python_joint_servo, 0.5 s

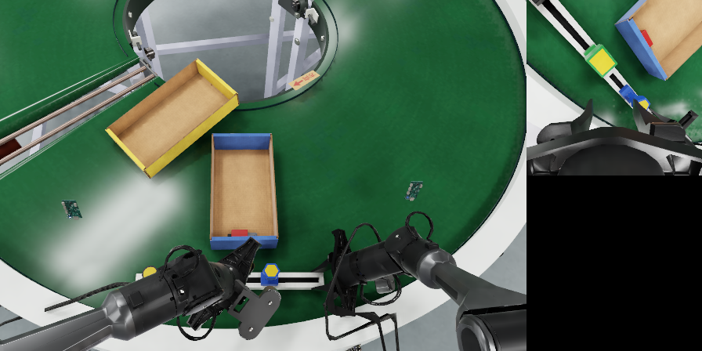R joints 3 93 -34 52 45 55, 217 -158 18, 1 55 -84, 100 -1 0, 30. L joints -61 89 -65 5 53 67, 187 6 124, 24 -24 -94, 72 -61 33, 46. Camera -2 2 850, 48 -6 -88, -2 -100 5
right.servo_j([0.061, 1.624, -0.585, 0.911, 0.793, 0.951])
right.gripper.move(0.030)
left.servo_j([-1.073, 1.545, -1.130, 0.091, 0.919, 1.177])
left.gripper.move(0.046)

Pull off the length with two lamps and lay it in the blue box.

right.servo_j([0.061, 1.624, -0.585, 0.910, 0.794, 0.951])
right.gripper.move(0.000)
left.servo_j([-1.248, 1.508, -1.025, 0.390, 0.948, 1.200])
